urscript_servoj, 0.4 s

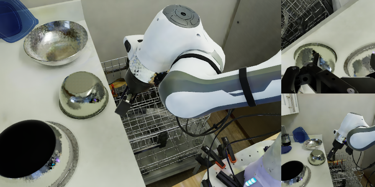R joints 29 -26 20 -147 15 145 -6, 382 -323 172, 29 -26 -92, 69 72 1, 88. Camera 521 89 759, -27 -56 -79, -90 43 0
servoj([0.5116, -0.4567, 0.3528, -2.5637, 0.2620, 2.5352, -0.1063])
rq_move(1)

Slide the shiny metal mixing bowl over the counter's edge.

servoj([0.5256, -0.3473, 0.4289, -2.4790, 0.2559, 2.6447, -0.0617])
